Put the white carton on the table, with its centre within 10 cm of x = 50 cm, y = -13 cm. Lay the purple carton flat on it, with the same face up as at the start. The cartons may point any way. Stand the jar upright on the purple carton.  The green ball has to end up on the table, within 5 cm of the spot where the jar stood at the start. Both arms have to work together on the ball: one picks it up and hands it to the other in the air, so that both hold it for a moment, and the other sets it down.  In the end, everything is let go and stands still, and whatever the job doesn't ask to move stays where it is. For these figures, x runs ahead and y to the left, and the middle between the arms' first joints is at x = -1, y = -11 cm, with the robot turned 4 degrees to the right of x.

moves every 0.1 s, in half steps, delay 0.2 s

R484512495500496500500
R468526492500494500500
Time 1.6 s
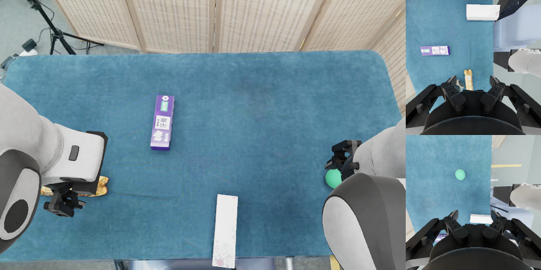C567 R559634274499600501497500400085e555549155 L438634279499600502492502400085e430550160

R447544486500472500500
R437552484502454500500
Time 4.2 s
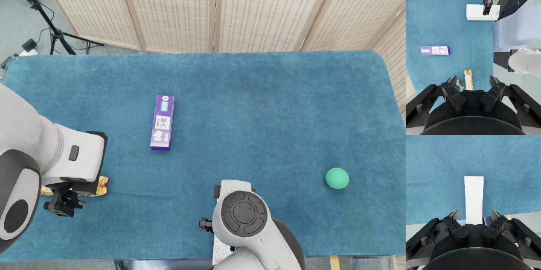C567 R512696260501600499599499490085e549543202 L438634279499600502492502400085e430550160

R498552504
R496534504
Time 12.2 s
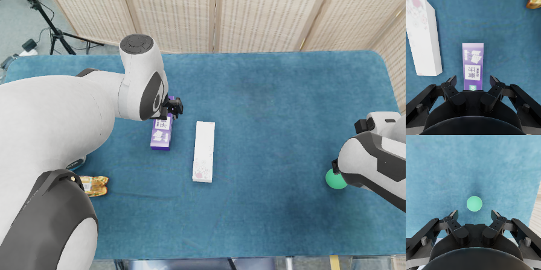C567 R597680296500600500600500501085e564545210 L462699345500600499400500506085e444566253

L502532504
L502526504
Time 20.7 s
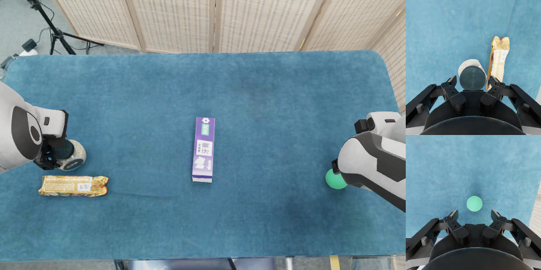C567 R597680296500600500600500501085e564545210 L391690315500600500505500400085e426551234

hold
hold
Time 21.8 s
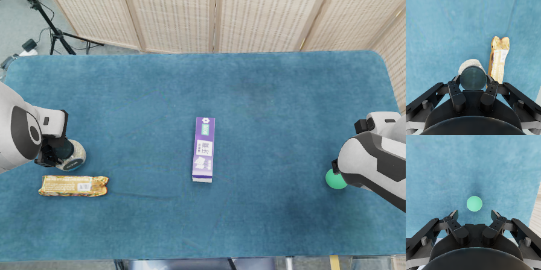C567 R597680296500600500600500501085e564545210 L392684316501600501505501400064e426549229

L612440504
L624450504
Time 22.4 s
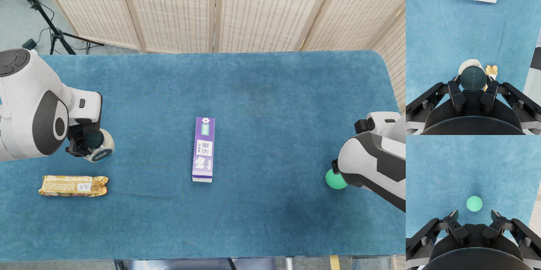C567 R597680296500600500600500501085e564545210 L427669317501600500504500400064e431544216

L628466507
L630466507
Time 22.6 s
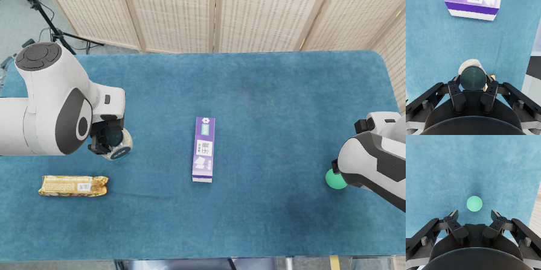C567 R597680296500600500600500501085e564545210 L441666317501600501504500400064e433544215

L622468506
L616470508
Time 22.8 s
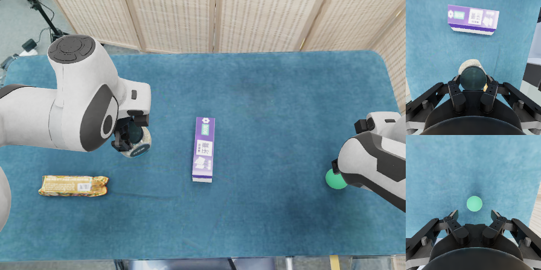C567 R597680296500600500600500501085e564545210 L455663318501600501504501400064e435544215

L582480510
L554486506
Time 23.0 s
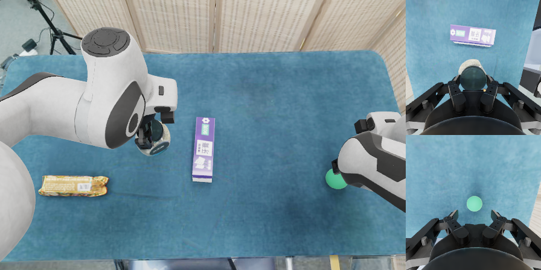C567 R597680296500600500600500501085e564545210 L470659318500600501504501400064e438544216

L516492503
L504494502
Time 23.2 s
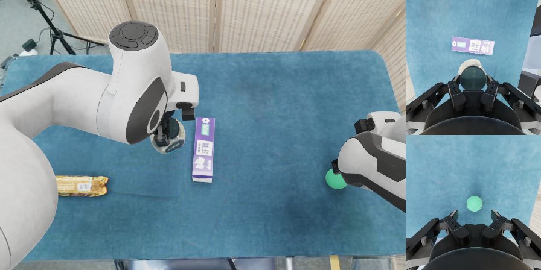C567 R597680296500600500600500501085e564545210 L474658319500600500505500400064e439544216

hold
hold
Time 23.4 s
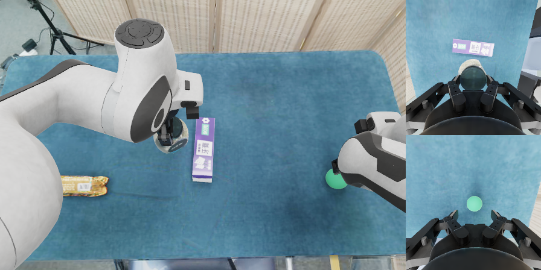C567 R597680296500600500600500501085e564545210 L474658319500600500505500400064e439544217

L520502501
L542508503
R500522500 L580524505
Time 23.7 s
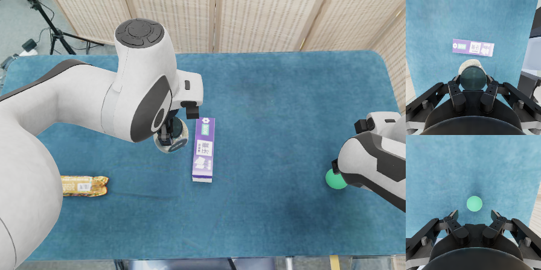C567 R597680296500600500600500501085e564545210 L475658319500600500505500400064e440545217

R500544500 L600534509
R500578500500498500500 L584542508
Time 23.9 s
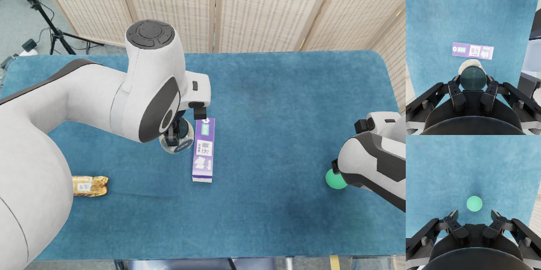C567 R597681296500600500600500501085e565545212 L483660319500600500505500400064e442546220

R500594502 L558540506
R500580502 L520534505
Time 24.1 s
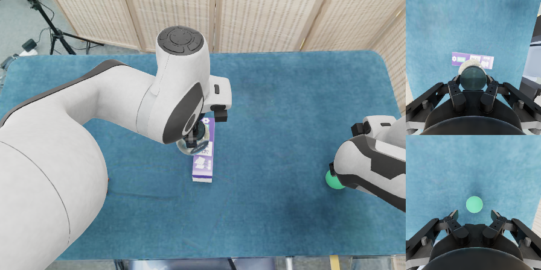C567 R597692295500600499600500501085e566548220 L494666319500600500504500400064e446548225

R502560504 L508530505
R500532506 L502522502
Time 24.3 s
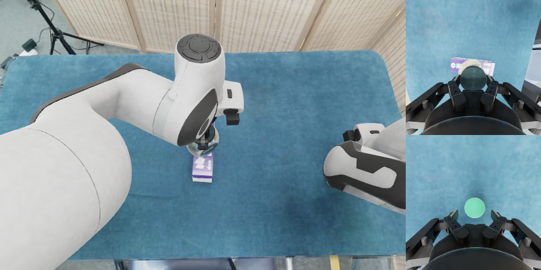C567 R597699295501600499600499501085e566550225 L496669320500600500505500400064e447549227

R500526504 L502518502
R500514502 L500508502
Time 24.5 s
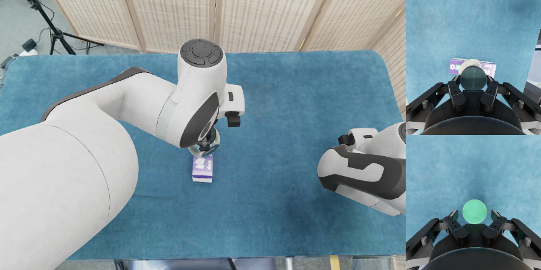C567 R597704295500600500600500501085e567553230 L496672320500600500505500400064e448550229

R500502504
R500496504
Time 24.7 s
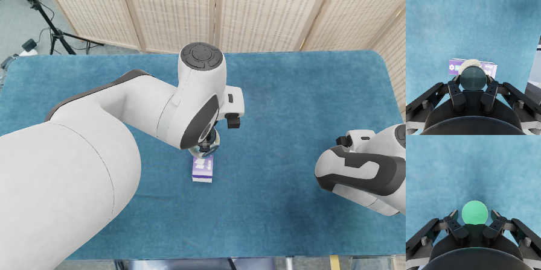C567 R597705295500600500600500501085e567554231 L496673320500600500505500400064e448550229

hold
hold
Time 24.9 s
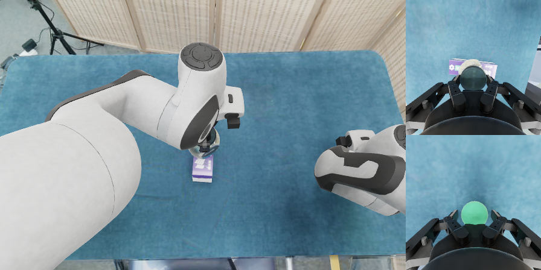C567 R597705296501600500600499501085e567554231 L496673320500600500505500400064e448550229

hold
hold
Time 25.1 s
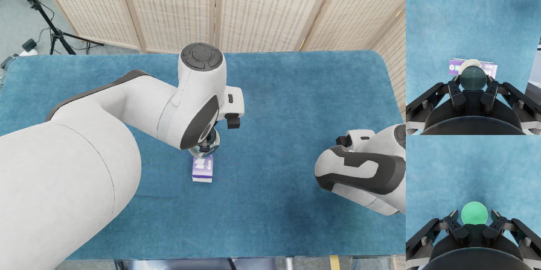C567 R597705296500600500600500501085e567554231 L496673320500600500505500400064e448550229

hold
hold
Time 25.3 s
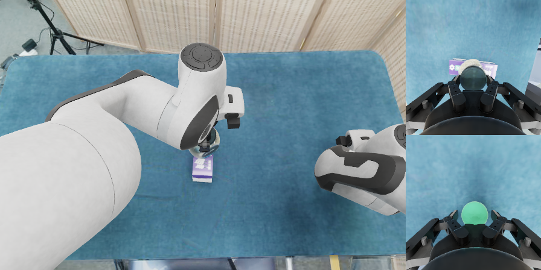C567 R597705296500600500600500501085e567554231 L496673320500600500505500400064e448550229

hold
R500500500500500500460 L500500500500500500521
R500498500500500500460 L500498500500500500521
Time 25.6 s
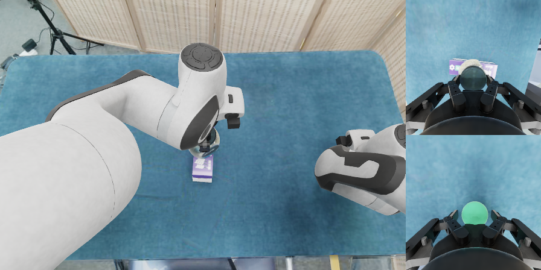C567 R597705296500600500600500501083e567554231 L496673320500600500505500400064e448550229

R500498500500500500460 L500480500500500500521
R500498500500500500460 L500462498500500500513
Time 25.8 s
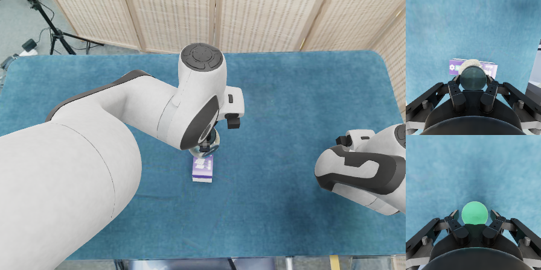C567 R597704296500600500600500501069e567553231 L496672320500600501505501400076e448550229

R500480500500500500460 L485434487498500502505
R500460498500500500460 L470422476
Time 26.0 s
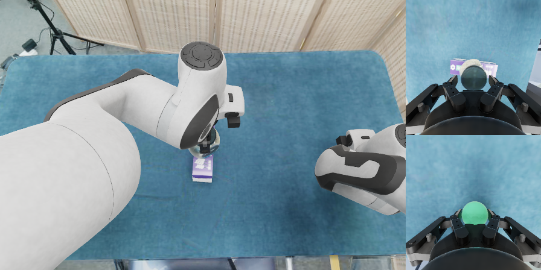C567 R596704296500600500600500501053e567553230 L496667320500600501505501400085e447549226

R472426498500500500460 L454424465499502478500
R444410498500500500460 L451434461501502456500
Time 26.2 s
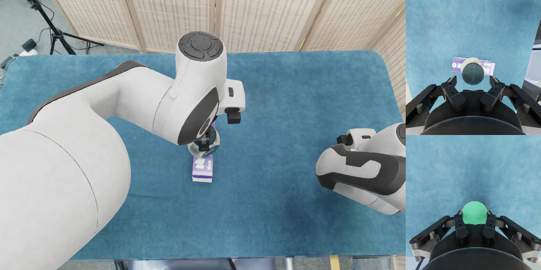C567 R597701296500600500600500502051e567551227 L493661319499600500505500400085e444547222

R406414500499500508460 L447454460502502438500
R398428499499500516490 L460458465500504434500
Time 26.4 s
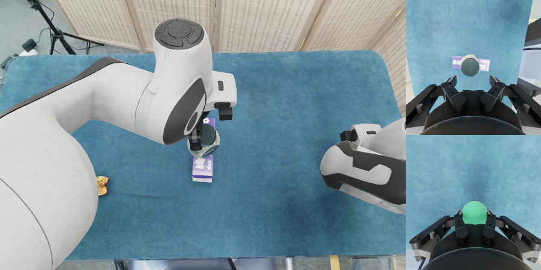C567 R591691297499600500600501502051e564548219 L488653315515599501505500400085e439544213

R394442501498500528490 L472460468501504428500
R394446503500500536490 L466458468503504430500
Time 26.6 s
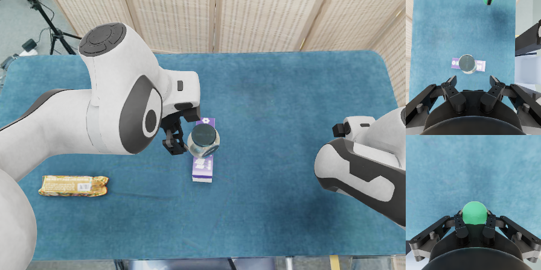C567 R577682296491600500600509502051e561544210 L483648311544590501504499400085e433542204

R393450505499500542490 L464456468503502430500
R393452505501500544490 L464456468503502430500
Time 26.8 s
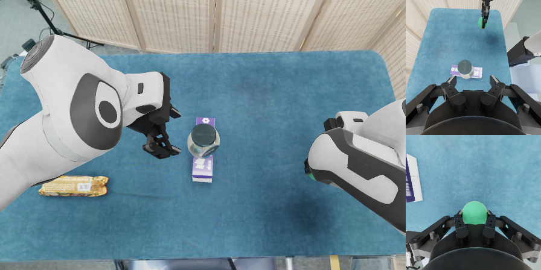C567 R568677296481598499598519502051e561543206 L479644308561580501503499400085e431542201

R391454505501500544490 L464460471504504436500
R393454505499502544490 L464462473504502444500
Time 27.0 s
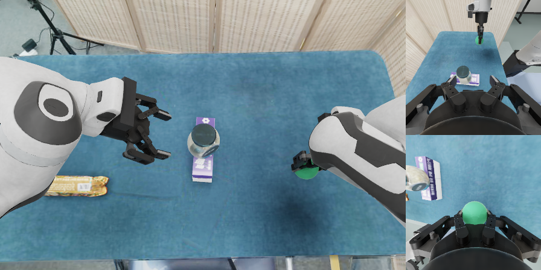C567 R557672297465594499594535502051e560543204 L476640305579562502503499400085e427542200

R393454505499500544490 L473468480502502466500
R393452507501500544490 L477472484501502484500
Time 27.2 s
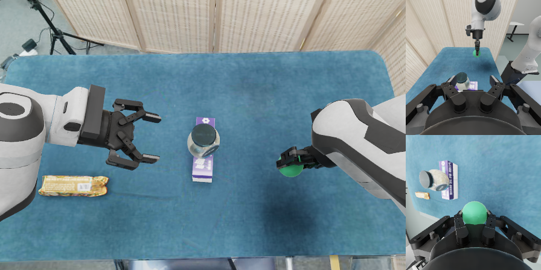C567 R545667297450587499587550501051e559543203 L471636302590544502502499400085e426542201

R393454505499502542490 L491482491
R395456505499500542490 L498492496
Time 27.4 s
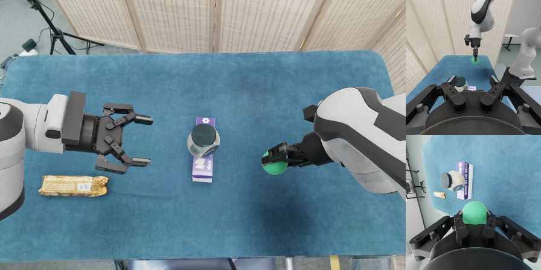C567 R533662298436577499577564501051e559543203 L469633300592538501502500400085e425542201

R395456507499500542490
R397458507499502542490
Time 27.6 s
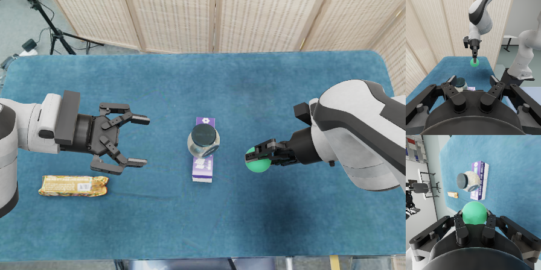C567 R522656298425566499566575501051e559543204 L468632300593538501501500400085e424542200

R395458505499500540490
R393456505499500540490
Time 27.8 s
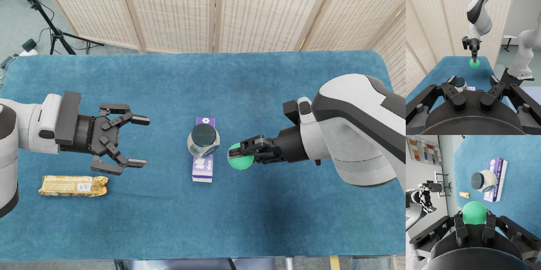C567 R508650298413550499550587501051e557543206 L468633300593538501501499400085e424542201

R397458509500500530490
R401460507501502520490
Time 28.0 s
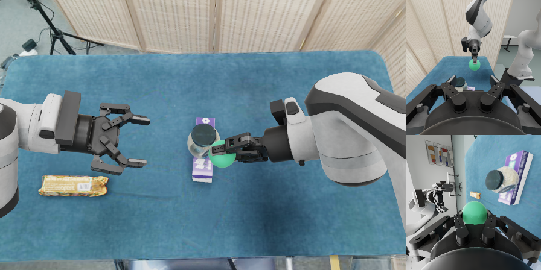C567 R499646298408539498539592501051e557544208 L468633300593538501501500400085e424542201

R425468505499502508490
R452482503
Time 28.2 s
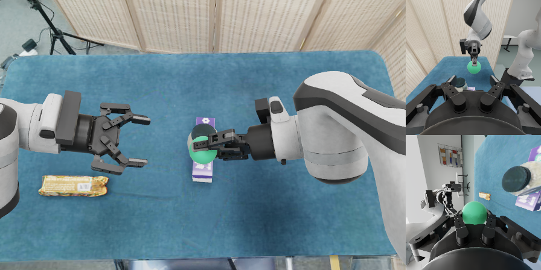C567 R489642299405531498531595501051e555544209 L468633300593538501501500400085e424542201

R486494503
hold
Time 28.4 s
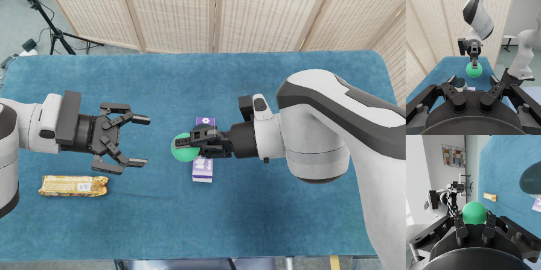C567 R483639299405531499531595501051e554544208 L468633300593538501501500400085e424542201

hold
hold
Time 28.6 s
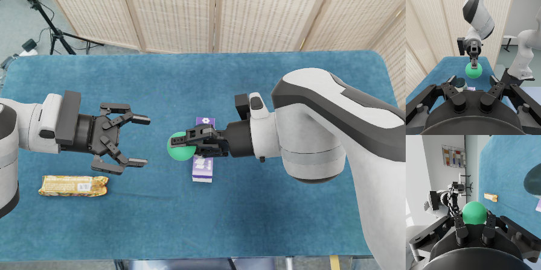C567 R482639299405531499531595501051e554544208 L468632300593538501501500400085e424542200

hold
hold
hold
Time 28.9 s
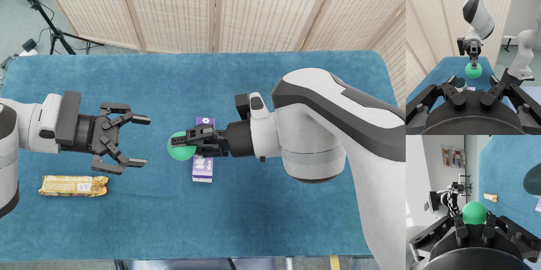C567 R483639300405531499531595501051e554544208 L468632300593538501501500400085e424542200

hold
L516506499
L534512498
L560524498
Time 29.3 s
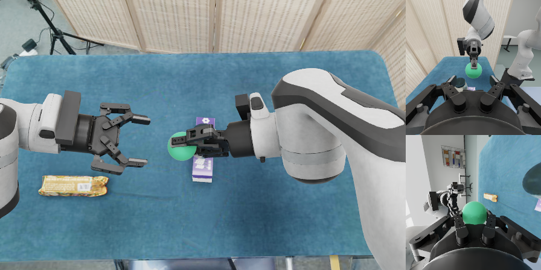C567 R483639299405531499531595501051e554544208 L469632300593537501501500400085e425542201

L570530501
L562526502
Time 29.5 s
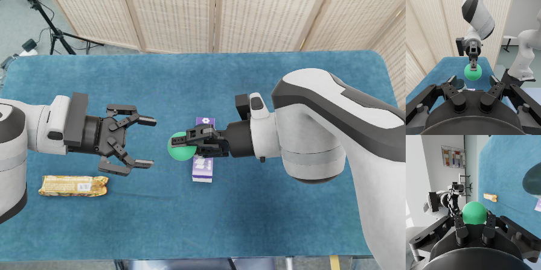C567 R483639299405531499531595501051e554544208 L475634299593537501501500400085e426542201

L544520503
L528510502
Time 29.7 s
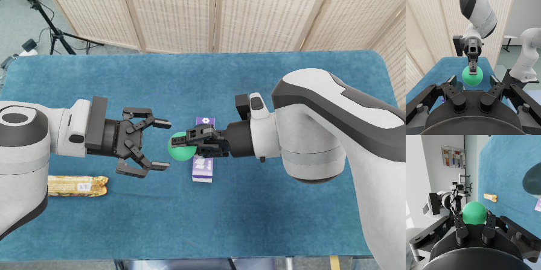C567 R483639299405531499531595501051e554544208 L482638299593538500501500400085e427542203

L522510501
L512506503
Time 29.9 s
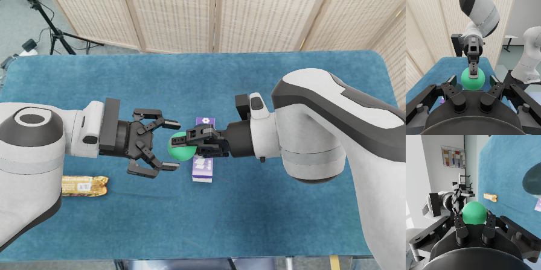C567 R483639299405531499531595501051e554544208 L486639299593537501501500400085e428542204

L504504502
hold
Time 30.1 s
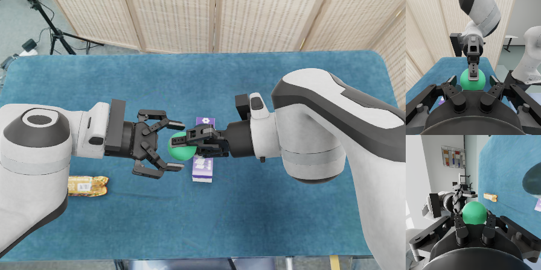C567 R483639299405531499531595501051e554544208 L487640300593537501501500400085e428542204

hold
hold
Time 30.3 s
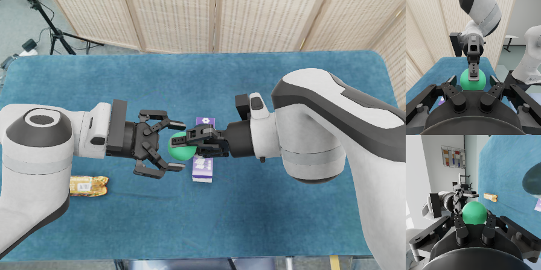C567 R483639299405531499531595501051e554544208 L487640300593538501501500400085e428542205

hold
L500500500500500500460
L500500500500500500460
L498500500500500500460
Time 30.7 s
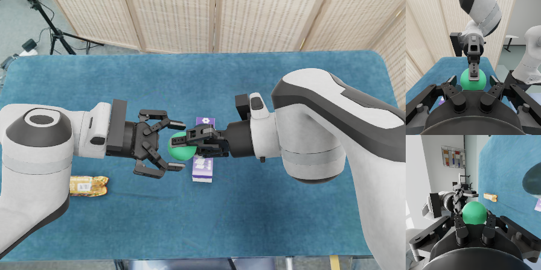C567 R483639299405531499531595501051e554544208 L487640300593538501501500400081e428542205

L498498500500500500460
L498500500500500500460
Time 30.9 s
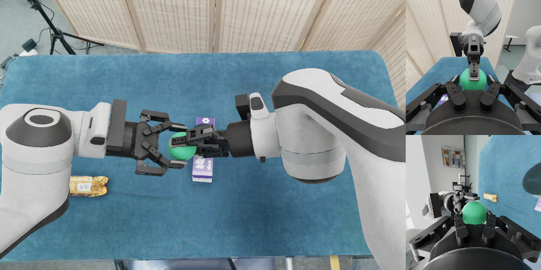C567 R483639299405531499531595501051e554544208 L487640300593538501501500400062e428542205

L500500498500500500460
L500500498500500500460
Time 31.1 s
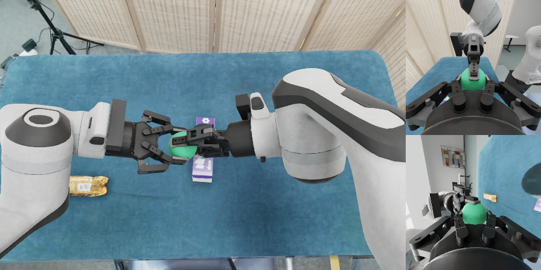C567 R483639300405531499531595501051e554544208 L487639300593537501501500400051e428542205

L500500498500500500460
R498498498500498502534 L500500498500500500460
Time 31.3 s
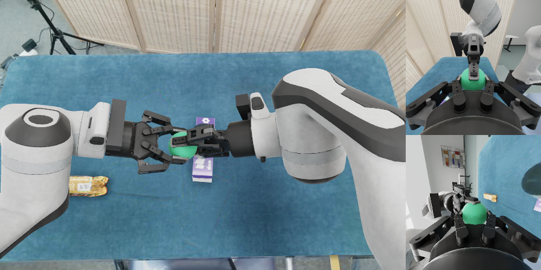C567 R483639300405531499531595501051e554544208 L487639300593537501501500400051e428542204

R500498498500500502534
R520492499500500502534 L500500500
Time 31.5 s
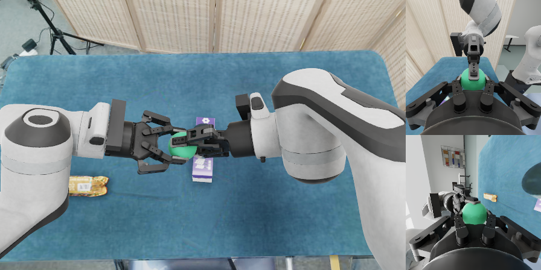C567 R483639299405531499531595501054e554544208 L487639300593537501501500400051e428542204

R542488503500500500527
R576478503500500500519 L478492503
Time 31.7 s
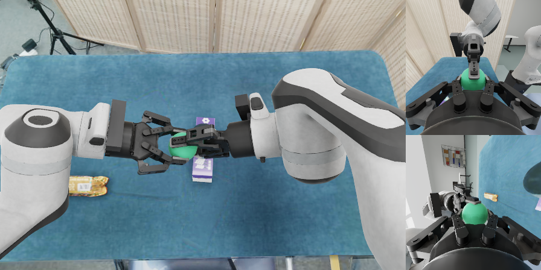C567 R484638299405530499530595501070e555544207 L487639299593537501501500400051e428542204

R590474500500500500511 L458482501
R594474498 L418488502495494508490
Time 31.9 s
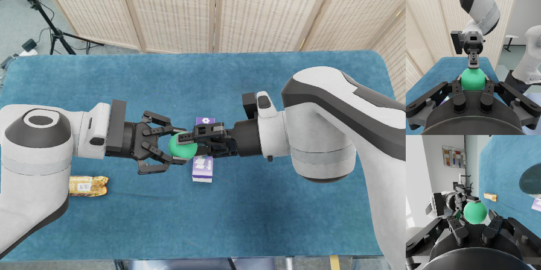C567 R493635300405530499530595501084e556543206 L484639300593538501502500400051e427542204

R590474498 L395502505491488513490
R570480501 L393528511486478525490
